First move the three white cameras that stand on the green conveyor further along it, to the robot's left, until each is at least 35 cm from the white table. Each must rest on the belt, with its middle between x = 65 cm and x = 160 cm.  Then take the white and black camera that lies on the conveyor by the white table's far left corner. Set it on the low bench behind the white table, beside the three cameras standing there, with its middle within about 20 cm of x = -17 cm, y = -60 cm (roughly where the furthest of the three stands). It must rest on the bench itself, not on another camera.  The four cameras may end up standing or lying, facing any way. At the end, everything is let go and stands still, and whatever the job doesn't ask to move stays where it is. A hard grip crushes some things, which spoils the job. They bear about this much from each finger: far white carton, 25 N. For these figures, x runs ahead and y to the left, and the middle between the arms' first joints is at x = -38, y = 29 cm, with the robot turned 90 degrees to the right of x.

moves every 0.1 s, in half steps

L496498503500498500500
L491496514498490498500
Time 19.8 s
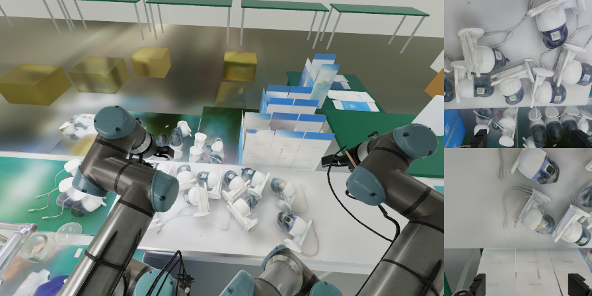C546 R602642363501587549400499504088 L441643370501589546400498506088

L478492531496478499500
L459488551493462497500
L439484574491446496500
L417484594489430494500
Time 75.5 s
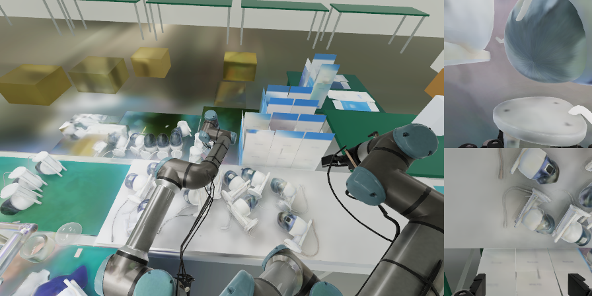C546 R602642363501587549400499504087 L494768516514596523412501548046

L498502500
hold
L500504500
L500504500
L500506500
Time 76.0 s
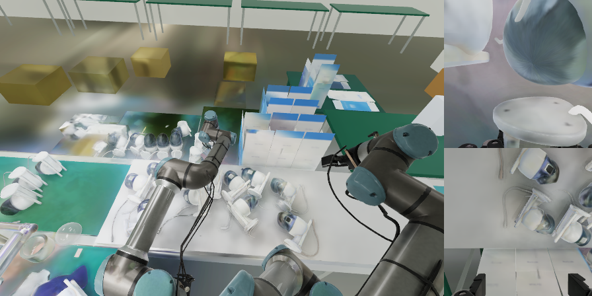C546 R602642363501587549400499504087 L494769516514596523412501548046

L500506500
L500506500
L500508498
L500506498
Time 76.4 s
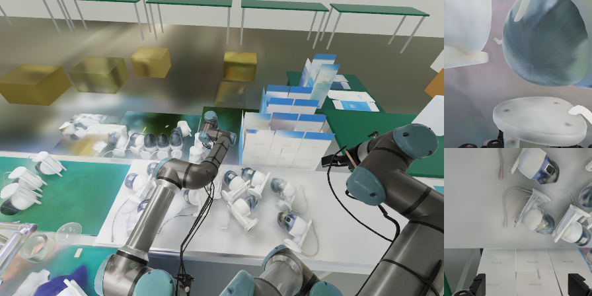C546 R602642363501587549400499504087 L494770516514596523412501548046

L500508500
L500508500
L500508500
L500506500
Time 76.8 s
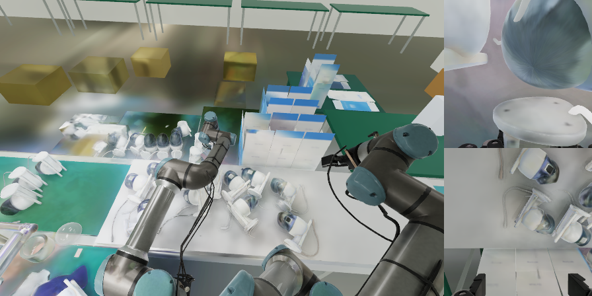C546 R602642363501587549400499504087 L494771515514596523412501548046

L500508500
L500508500
L500510498
L500508498
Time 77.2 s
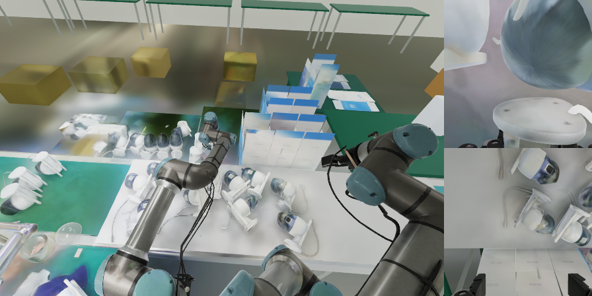C546 R602642363501587549400499504087 L494771516514596524412501548046

L500500500
hold
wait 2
L500500500500500500514
L500500500500500500513
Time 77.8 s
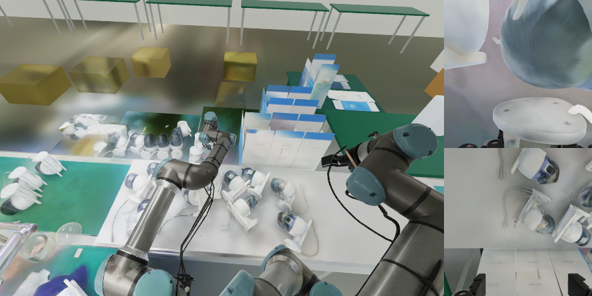C546 R602642363501587549400499504087 L494771516514596524412501548046

L500500500500500500513
L500500500500500500513
L500500500500500500512
hold
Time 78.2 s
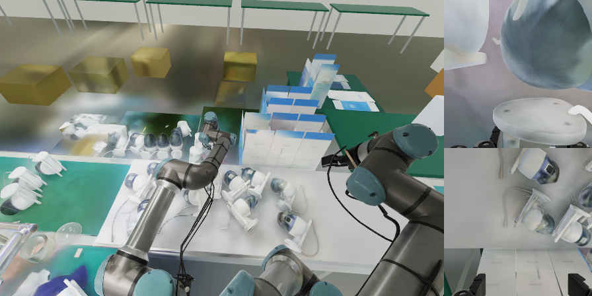C546 R602642363501587549400499504087 L494771516514596523412501548059

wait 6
L497462496
L496422491
L495384487
L495354485
L494344481
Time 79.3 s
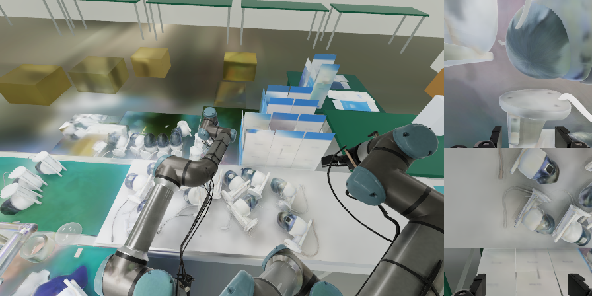C546 R602642363501587549400499504087 L493760514514596523412501548059

L494338479
L492336471
L491338465
L489340457500500500528
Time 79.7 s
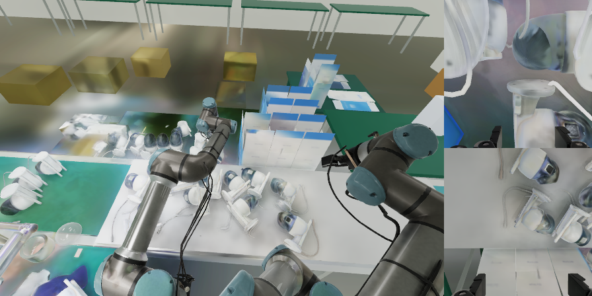C546 R602642363501587549400499504087 L493741512514596523412501548059

L488340449500500500528
L492378459500500500528
L494416471500500500528
L498450482500500500517
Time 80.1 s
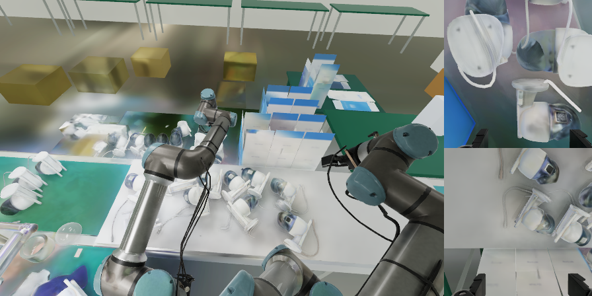C546 R602642363501587549400499504087 L491726507514596523412501548086

L500474490
L501486494
L501490496
L502494498
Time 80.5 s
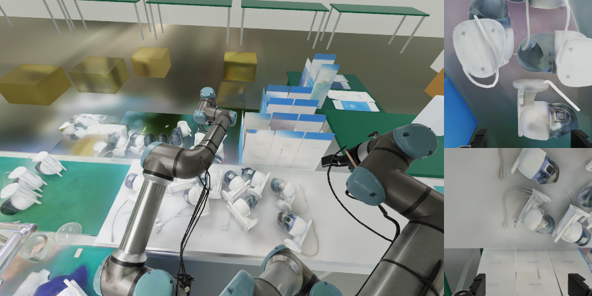C546 R602642363501587549400499504087 L491724506514596523412501548087

L502496500
hold
hold
hold
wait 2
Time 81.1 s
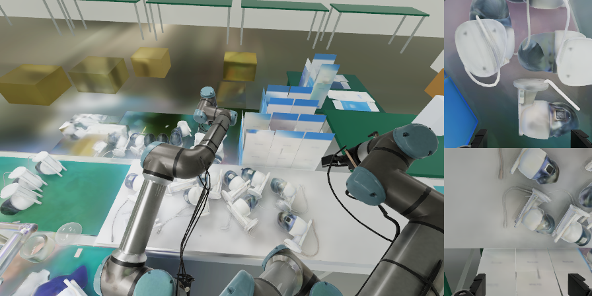C546 R602642363501587549400499504087 L491723506514596524412501548087

hold
L500504500
L500506498
L498506498
L498504498
L500504498
hold
